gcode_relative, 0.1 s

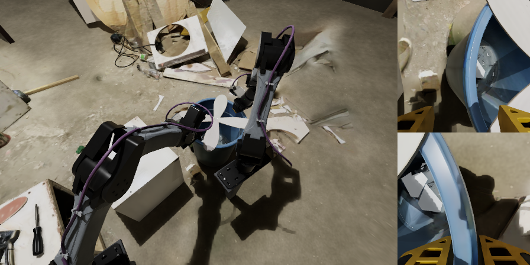R 282 -529 -52, 29 12 -95, -1 -99 -12, 16. L 251 -204 24, 43 -31 -85, 2 -93 36, 48. Camera -124 1 697, 45 -31 -84, -57 -82 -1

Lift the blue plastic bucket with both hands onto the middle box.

T1 G91 G1 X0.1 Y0.2 Z-0.4 A0.0 B0.0 C0.0 S0.0
T2 G91 G1 X0.0 Y0.0 Z0.0 A0.0 B0.0 C0.0 S48.3
